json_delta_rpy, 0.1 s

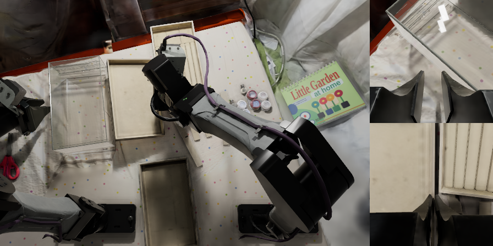R 317 76 42, 51 35 -79, 16 -94 -31, 4. L 285 376 65, 70 -54 -46, -62 -79 -2, 25. Camera 67 5 771, 24 0 -97, 0 -100 0

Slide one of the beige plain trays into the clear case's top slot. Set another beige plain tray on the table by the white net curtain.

{"right": {"position": {"x": -0.3, "y": 1.2, "z": 0.0}, "grip": 0.00}, "left": {"grip": 0.30}}
